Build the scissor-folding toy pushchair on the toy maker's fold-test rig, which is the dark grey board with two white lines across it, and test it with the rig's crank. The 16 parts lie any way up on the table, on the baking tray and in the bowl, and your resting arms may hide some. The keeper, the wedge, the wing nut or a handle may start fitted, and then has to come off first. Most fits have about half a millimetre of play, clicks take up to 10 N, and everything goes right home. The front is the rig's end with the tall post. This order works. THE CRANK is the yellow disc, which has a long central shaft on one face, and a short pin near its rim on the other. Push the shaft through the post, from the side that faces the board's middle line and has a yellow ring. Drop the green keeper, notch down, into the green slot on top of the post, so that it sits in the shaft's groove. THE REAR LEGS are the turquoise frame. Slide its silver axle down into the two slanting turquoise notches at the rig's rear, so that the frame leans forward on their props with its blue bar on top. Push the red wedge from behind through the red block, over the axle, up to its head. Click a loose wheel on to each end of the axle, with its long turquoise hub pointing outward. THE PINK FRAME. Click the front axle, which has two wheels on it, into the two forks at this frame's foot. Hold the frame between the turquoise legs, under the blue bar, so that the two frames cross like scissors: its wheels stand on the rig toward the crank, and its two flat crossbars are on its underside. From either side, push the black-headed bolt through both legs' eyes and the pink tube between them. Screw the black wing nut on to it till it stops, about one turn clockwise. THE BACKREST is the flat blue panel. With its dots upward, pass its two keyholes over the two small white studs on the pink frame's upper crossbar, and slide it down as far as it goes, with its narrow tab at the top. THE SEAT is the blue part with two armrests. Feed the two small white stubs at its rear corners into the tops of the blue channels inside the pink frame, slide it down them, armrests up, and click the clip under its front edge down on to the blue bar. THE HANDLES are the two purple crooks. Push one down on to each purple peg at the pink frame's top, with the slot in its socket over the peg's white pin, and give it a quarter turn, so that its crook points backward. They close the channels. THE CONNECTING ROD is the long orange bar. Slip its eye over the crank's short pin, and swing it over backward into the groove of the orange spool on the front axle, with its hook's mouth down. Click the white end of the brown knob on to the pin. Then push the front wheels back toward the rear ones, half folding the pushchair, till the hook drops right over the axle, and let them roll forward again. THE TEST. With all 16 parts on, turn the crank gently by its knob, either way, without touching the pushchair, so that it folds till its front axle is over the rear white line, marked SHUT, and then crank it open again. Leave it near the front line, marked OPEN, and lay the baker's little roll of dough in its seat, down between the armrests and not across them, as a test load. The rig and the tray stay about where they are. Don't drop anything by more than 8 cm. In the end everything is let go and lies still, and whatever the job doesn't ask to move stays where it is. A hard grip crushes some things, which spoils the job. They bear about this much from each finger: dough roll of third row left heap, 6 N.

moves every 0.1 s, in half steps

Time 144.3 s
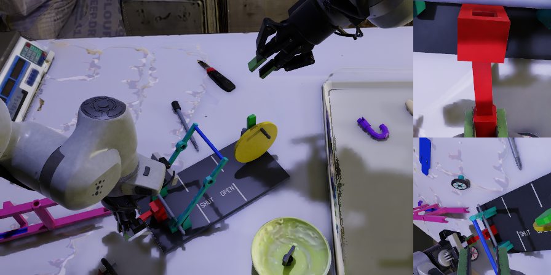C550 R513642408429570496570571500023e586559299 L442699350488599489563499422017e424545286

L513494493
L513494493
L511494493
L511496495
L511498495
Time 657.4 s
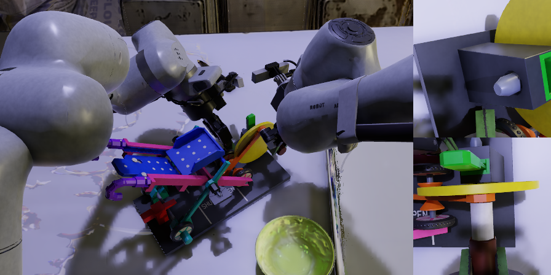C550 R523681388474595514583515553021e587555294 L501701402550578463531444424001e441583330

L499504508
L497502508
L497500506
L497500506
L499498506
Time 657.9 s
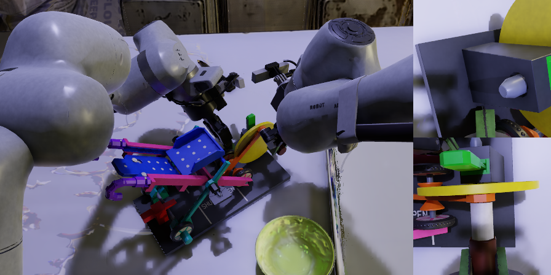C550 R523681388474595514583515553021e587555294 L500701402549579464532445423001e441583330

L499498506
L500498504
hold
hold
hold
hold
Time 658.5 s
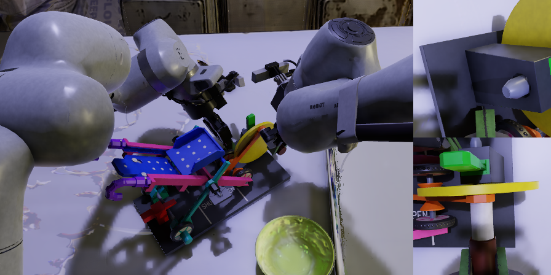C550 R523681389473595514583515553021e587555294 L500701403549579464532445423001e441583330

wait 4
L491498491
L482498486
L472498481
L463498473
L458498467
L454496462
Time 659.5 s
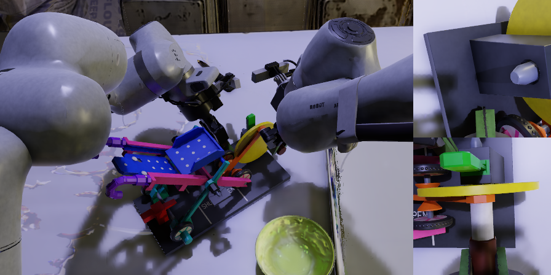C550 R523681389473595514583515553021e587555294 L498702403549579463533444424001e440583330

L453492458
L451490454
L459490459
L464490462
L468490464
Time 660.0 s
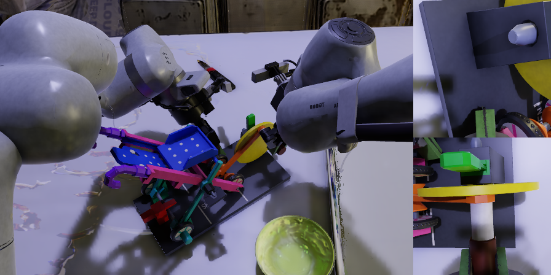C550 R523681389473595514583515553021e587555294 L493702400549579463533443425001e438581329

L470490466
L470492464
L470492466
L470492464
L470492464
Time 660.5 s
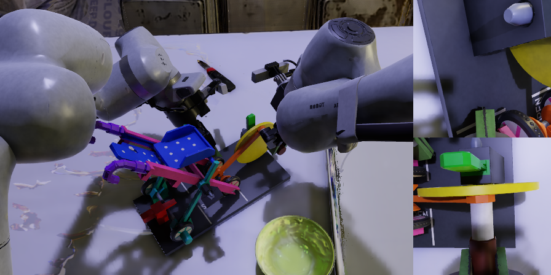C550 R523681389473595514583515553021e587555294 L491702398549579463533443425001e437580328

L470492464
L474494467
L477494469
L481494472
L485494474
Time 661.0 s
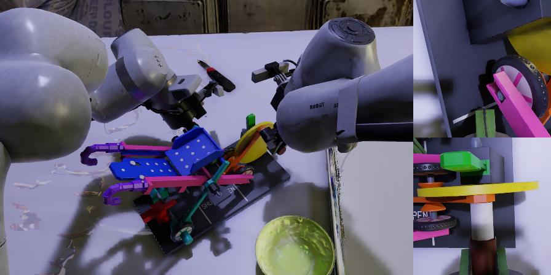C550 R523681389473595514583515553021e587555294 L489702397549579462533443425001e436578327

L486492478
L488492480
L492496483
L496502485
L501506488
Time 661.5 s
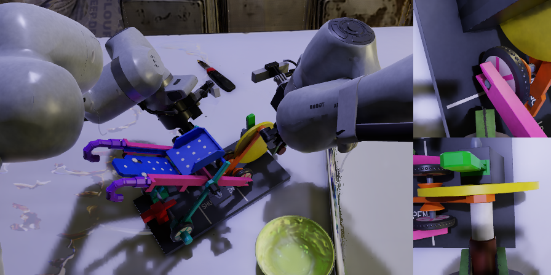C550 R523681389473595514583515553021e587555294 L486700395548580464532446422001e436575325

L505508491
L509508491
L509508491
L509508491
R507500507 L506506501
R514500514502500500490 L501504508
R520502518 L498502518
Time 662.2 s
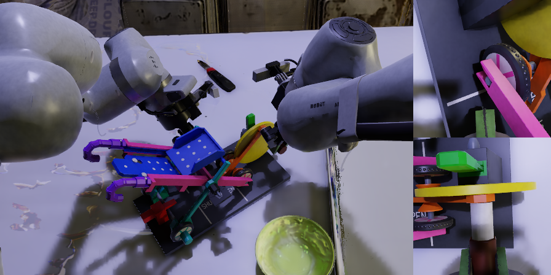C550 R523681389474595514583515553021e587555294 L486700395548580465533446422001e435574325

R524504521502500498490 L493500525
R524508521 L506498537496498500500
R524510521 L518498548498498504500
R524514519 L540500557497498508500
R522516519 L555506561498498514500
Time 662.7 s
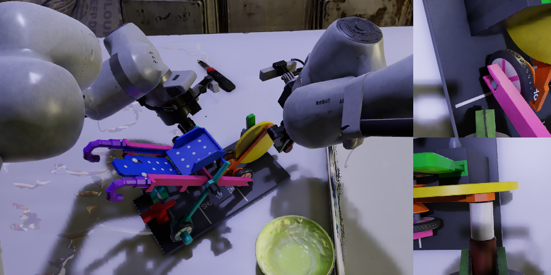C550 R526682391474595514584515552021e588556296 L486699398548581466533447422001e436575325

R520520516 L566512558498498518500
R516520514 L564518556498498520500
R512518514 L547520548498498518500
R511520511504496500490 L532522534498498514500
R509522511 L523522523497498512500
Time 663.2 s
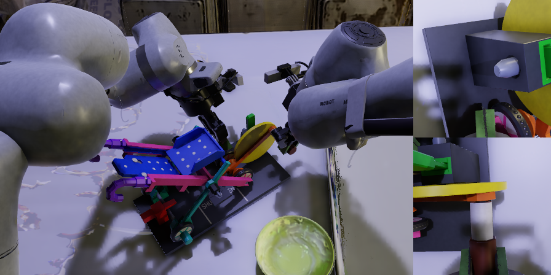C550 R529686392474596513584516552021e589558298 L497699403544584467537450422001e442579327

R507518511 L514522518497498512500
R505520509 L511520513497498510500
R503520508 L511520511499498510500
R503520506 L509520509499498510500
R501516506 L509520507499498510500
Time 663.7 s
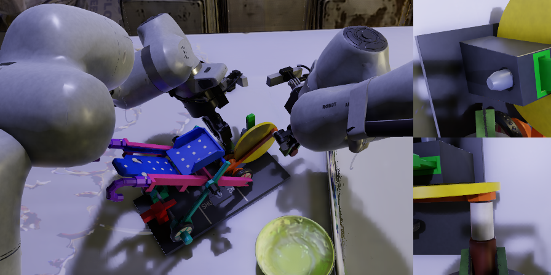C550 R530689393473595513584516552021e590560300 L499699402543584466537449422001e443579327

R499510506 L510522503499498510500
R500506504 L510520501499498508500
R500504504 L510520497499498508500
R500504504 L508518497499498508500
R500504504 L508516497497498508500
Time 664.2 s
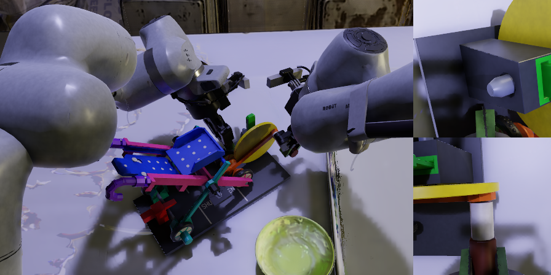C550 R530689393473595513584516552021e590560300 L500700402543584467538450422001e444579327

R500504504 L508512497497498508500
L508512497497498508500
L508512497497498508500
L508512497497498508500
L508510497497498506500
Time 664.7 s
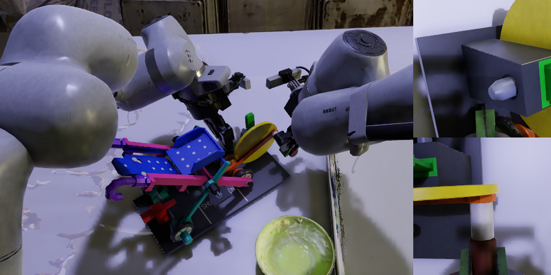C550 R530690394473595515583515554021e590561301 L500700402541585467539451422001e444579327

L508510497
L506508497
L506508497
L503510494
L499510494
L495510491
L489510487
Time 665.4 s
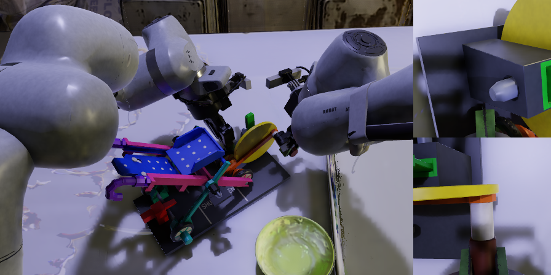C550 R530690394473595515583515554021e590561301 L500701402541585467540451423001e444579327

L486510484
L482510482
L478508481
L476506481
L472504479
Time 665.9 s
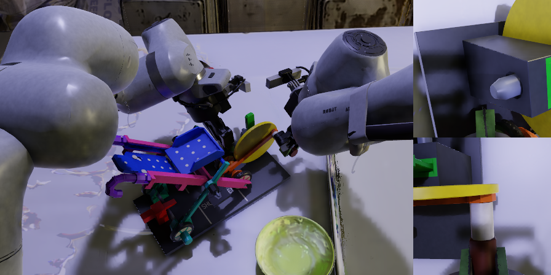C550 R530690394473595515583515554021e590561301 L500702401541585467541451423001e444579327

L470502478
L472502481
L474500483
L478500485
L479500487
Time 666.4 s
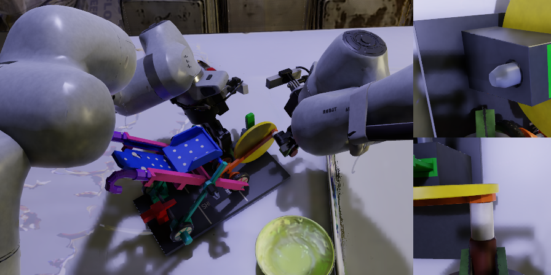C550 R530690394473595515583515554021e590561301 L498702399540585467541451423001e444578326

L481500488
L481500488
L481500488
L481500488
L478500485
L476500483
L472500483
L468500480
L466500478
